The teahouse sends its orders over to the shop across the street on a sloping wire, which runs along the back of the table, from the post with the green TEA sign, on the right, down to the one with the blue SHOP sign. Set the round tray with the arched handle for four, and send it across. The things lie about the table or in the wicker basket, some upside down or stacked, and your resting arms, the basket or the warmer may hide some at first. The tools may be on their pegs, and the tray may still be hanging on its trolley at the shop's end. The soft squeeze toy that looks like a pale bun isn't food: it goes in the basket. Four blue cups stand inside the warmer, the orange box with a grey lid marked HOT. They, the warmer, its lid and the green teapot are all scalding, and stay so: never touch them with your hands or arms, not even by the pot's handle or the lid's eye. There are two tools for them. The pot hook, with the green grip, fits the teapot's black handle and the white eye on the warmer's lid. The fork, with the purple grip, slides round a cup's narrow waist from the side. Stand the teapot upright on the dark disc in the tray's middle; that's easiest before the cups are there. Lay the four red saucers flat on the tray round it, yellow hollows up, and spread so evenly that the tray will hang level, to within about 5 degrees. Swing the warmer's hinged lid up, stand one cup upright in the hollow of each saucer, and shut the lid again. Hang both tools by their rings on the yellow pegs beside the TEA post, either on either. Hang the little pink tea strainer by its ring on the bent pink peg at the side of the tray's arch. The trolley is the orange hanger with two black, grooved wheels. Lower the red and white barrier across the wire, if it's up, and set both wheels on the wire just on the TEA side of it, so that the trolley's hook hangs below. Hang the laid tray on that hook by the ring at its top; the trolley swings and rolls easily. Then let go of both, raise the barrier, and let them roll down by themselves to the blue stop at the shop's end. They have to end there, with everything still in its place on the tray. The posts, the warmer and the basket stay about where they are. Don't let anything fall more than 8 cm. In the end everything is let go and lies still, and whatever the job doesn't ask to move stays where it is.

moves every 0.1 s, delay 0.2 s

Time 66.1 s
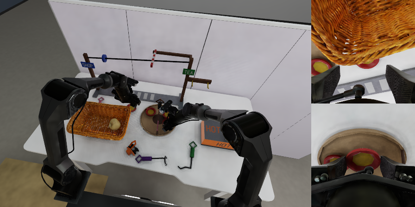C551 R521680359467590529433500426059 L469670383510598520410500544074

R502503500 L496495503
R502503500 L497495503
R502502499 L498495502
R502502499 L499497502
R501501500 L500498501
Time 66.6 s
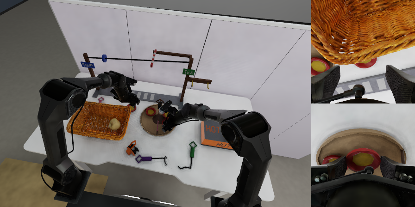C551 R521680359468590529432500426059 L468670384510597521410500543074

R501500500
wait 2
L501504501
L501509503
R500504500 L503521506
R499507500 L504533509
